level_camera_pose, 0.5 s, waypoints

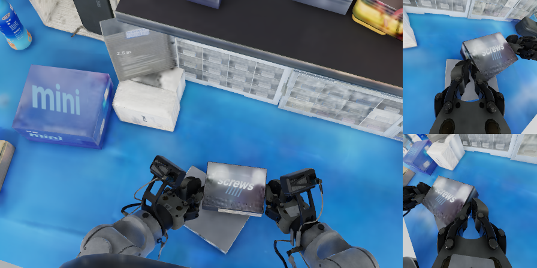R 146 915 215, -46 46 76, 88 31 35, 0. L -1 915 213, 65 46 61, 75 -32 -58, 0. Camera 1004, 0 94 35, 100 0 0
R536729304454546576588531535000 L500729303565546561575468442000

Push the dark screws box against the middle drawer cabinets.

R549728312455544578589533533000 L518727312571544555569468436000
